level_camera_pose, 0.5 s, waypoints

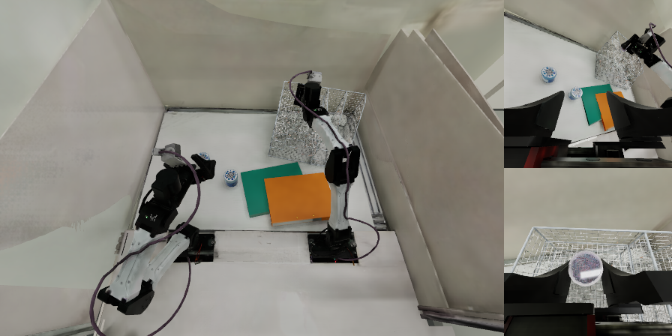R 266 733 817, 12 27 96, 99 2 -13, 54. L -174 655 383, 23 22 95, 86 -50 -10, 88. Camera 966, 1 87 49, 100 -1 0
R567683454512527596599502487054 L457664346523522595586450490088

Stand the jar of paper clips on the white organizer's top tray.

R567683454512527596599501487080
